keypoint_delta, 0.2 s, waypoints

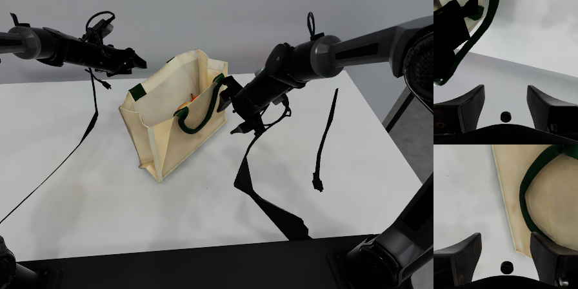R 29 444 461, -43 85 29, -52 -50 69, 55. L -236 431 664, 52 62 59, -84 47 25, 55. Camera 623, 0 76 65, 100 0 0

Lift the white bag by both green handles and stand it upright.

R530476481503502496498497502 L476473475497502502504498499
